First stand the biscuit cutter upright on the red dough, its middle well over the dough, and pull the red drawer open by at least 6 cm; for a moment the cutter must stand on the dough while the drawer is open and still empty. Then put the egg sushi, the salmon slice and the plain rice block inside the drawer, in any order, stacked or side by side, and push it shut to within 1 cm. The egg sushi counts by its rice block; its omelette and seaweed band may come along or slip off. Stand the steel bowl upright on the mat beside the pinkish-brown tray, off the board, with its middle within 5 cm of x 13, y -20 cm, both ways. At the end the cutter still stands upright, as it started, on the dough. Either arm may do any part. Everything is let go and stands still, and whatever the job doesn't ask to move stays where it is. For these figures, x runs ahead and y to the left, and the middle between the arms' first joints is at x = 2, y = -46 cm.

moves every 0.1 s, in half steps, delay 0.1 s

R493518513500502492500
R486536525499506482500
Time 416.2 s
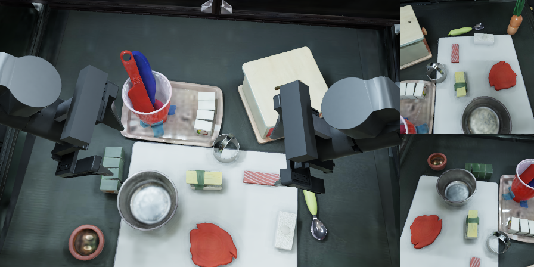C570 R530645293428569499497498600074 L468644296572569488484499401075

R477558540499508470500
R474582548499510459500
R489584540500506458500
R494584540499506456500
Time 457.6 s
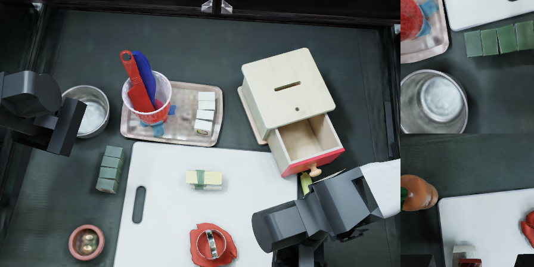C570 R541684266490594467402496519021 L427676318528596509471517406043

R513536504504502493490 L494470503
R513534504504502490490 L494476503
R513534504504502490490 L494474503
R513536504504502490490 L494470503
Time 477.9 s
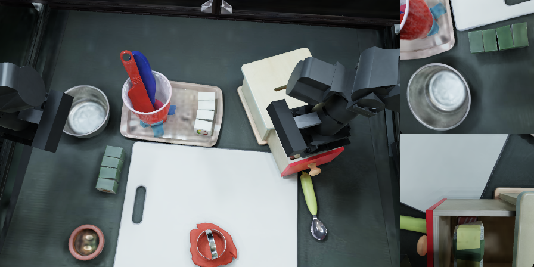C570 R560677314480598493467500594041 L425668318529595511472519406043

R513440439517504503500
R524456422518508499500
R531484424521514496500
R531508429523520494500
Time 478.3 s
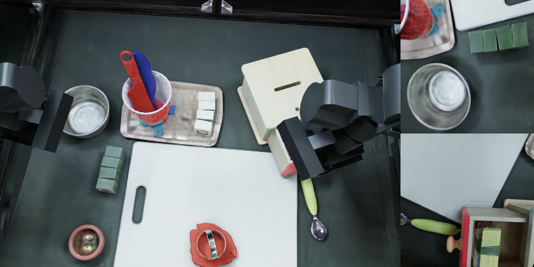C570 R559668303474597498463492593041 L425668318529595511472519406043

R530524431525522497500
R526524458520522497500
R516536467520524500500
R507546467520522506500
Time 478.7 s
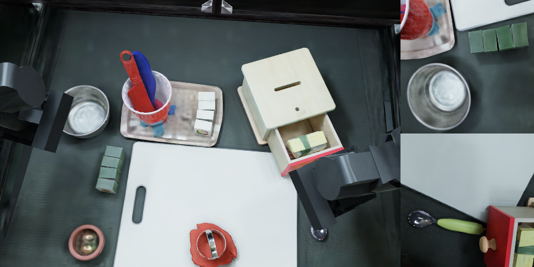C570 R563670291476597507464484592041 L425668318529595511472519406043

R507562453521518504500
R504550465516514504500
R494562486513516504500
R487574501508516506500
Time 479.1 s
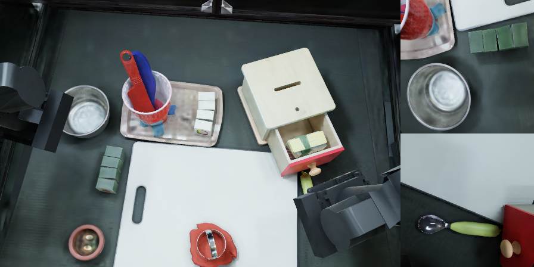C570 R566677284476596515467477592041 L425668318529595511472519406043

R490566504508510503500
R486550517506508503500
R476530530503504506500
R470520544503504506500
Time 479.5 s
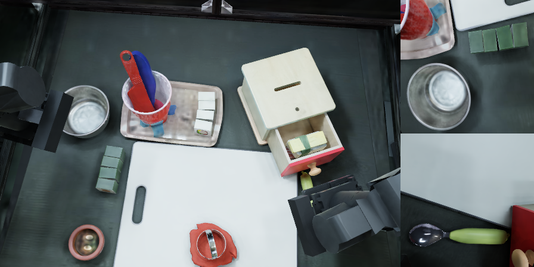C570 R565686285476595518472475593041 L425668318529595511472519406043

R474514554
R476510558506496500500
R476508561504494499500
R476508569504492499500
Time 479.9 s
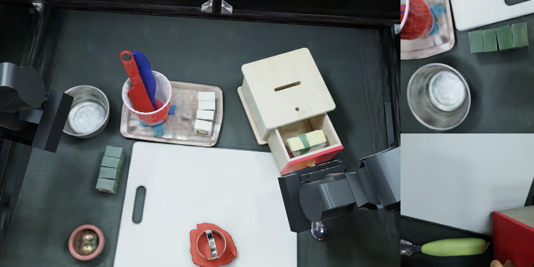C570 R561687294474595520477474594041 L425668318529595511472519406043

R476508569504492496500
R482508552504490496500
R483510542504490496500
R484508535504490496500
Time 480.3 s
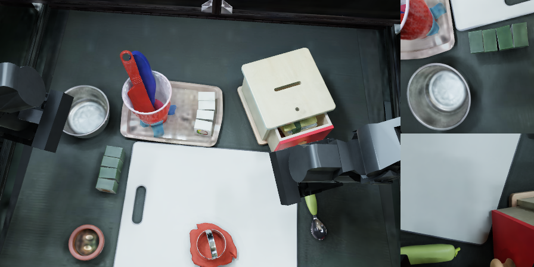C570 R558687304474594520477474594041 L425668318529595511472519406043

R483506534503492497500
R483506531503494497500
R483504525503494497500
R483502523
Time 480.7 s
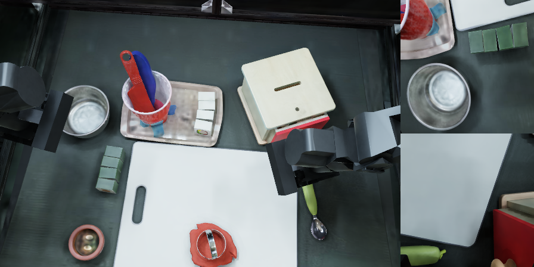C570 R558688309475595520475473593041 L425668318529595511472519406043

R482500518
R480498520
R480498520
R480498520
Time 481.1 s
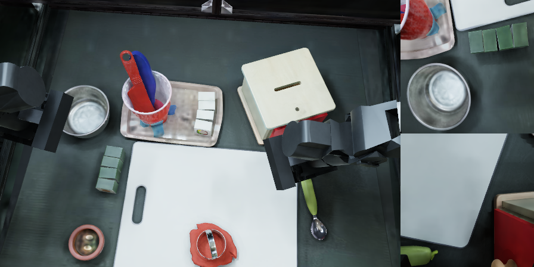C570 R557688311475595520474474593041 L425668318529595511472519406043

R480498514
R483498508
R483498506
R484498504
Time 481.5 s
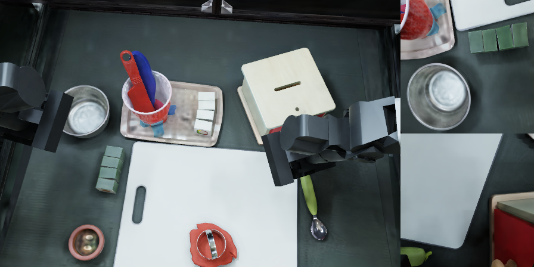C570 R557688313475595520474474593041 L425668318529595511472519406043

R484498504
R484498504
R486498506
R490498504
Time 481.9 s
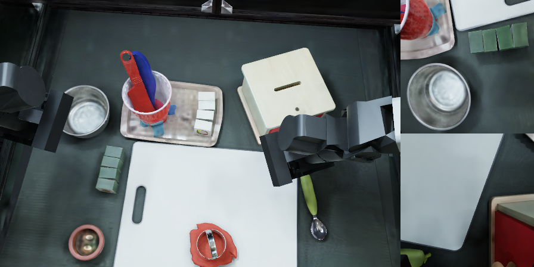C570 R556688313476595520473474593041 L425668318529595511472519406043

R494498503
R497500503
hold
hold
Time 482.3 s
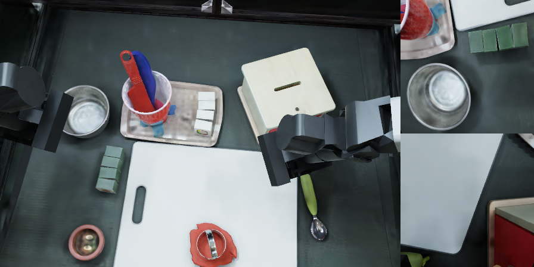C570 R555688313475595520473473592041 L425668318529595511472519406043

hold
R510496476
R518492451
R528478429
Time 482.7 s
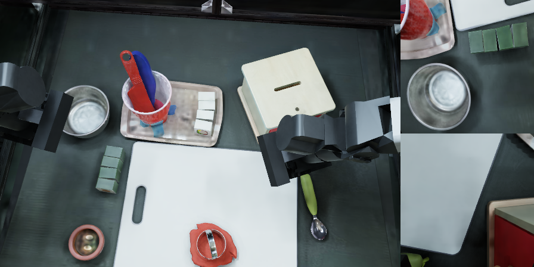C570 R554688312474594521472472592041 L425668318529595511472519406043

R540466418
R547460431496508496500
R548450444496510496500
R548444452497512494500
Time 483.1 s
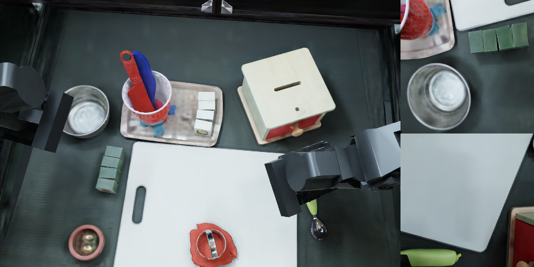C570 R555683300471594520470472591041 L425668318529595511472519406043

R548444460499510493500
R545446469500510492500
R545456483499508490500
R545464489500508489500
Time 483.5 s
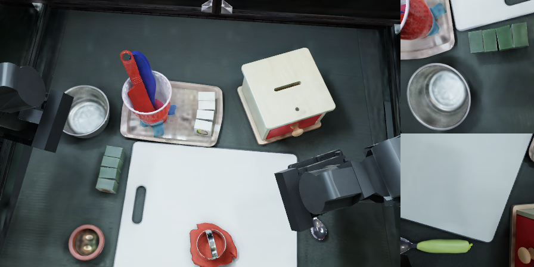C570 R557675293470593519472472592041 L425668318529595511472519406043

R542478494501506490500
R538488496500504492500
R533496499500504492500
R528496500500504494500
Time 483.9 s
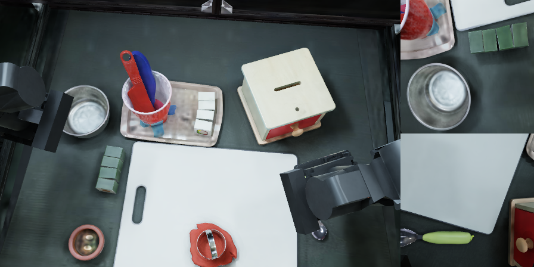C570 R559671292472594520473472592041 L425668318529595511472519406043

R525496500
R523496500
R520498500
R514500500
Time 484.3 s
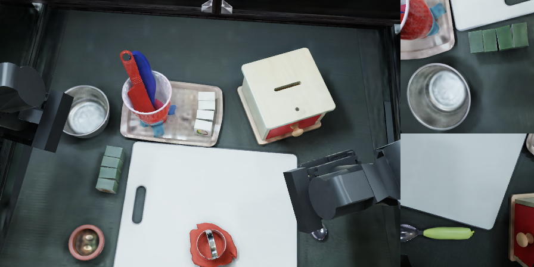C570 R560671292473594520474472592041 L425668318529595511472519406043

R510502499
R506504500
R503504500
hold
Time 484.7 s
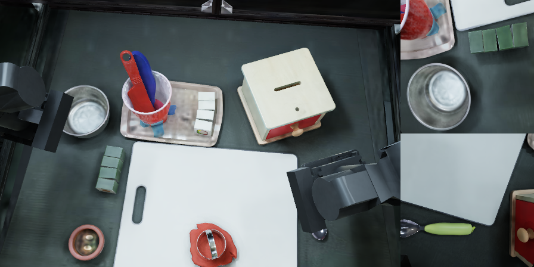C570 R562670292474594521474473593041 L425668318529595511472519406043

hold
hold
hold
hold
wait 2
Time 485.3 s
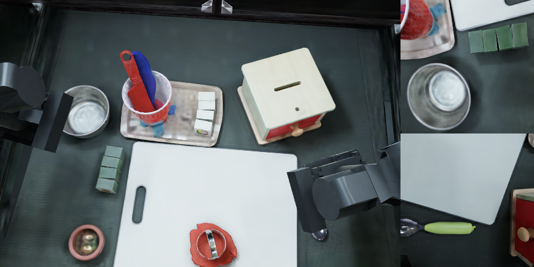C570 R562671292475595521474473593041 L425668318529595511472519406043

hold
hold
hold
hold
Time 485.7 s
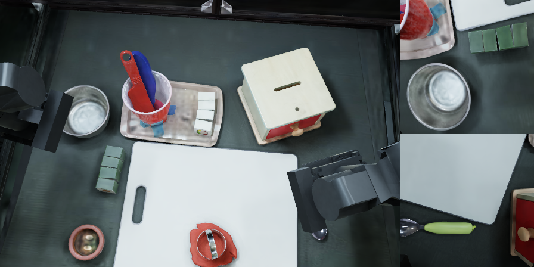C570 R562671292475595521474473593041 L425668318529595511472519406042

hold
hold
hold
hold
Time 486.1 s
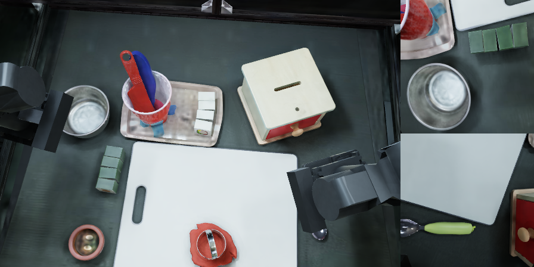C570 R562671292475595521474473593041 L425668318529595511472519406042

hold
hold
hold
hold
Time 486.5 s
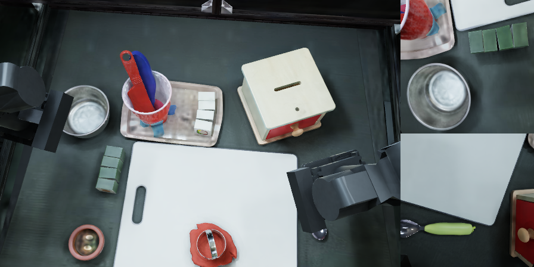C570 R562671292474594521474473593041 L425668318529595511472519406042

done
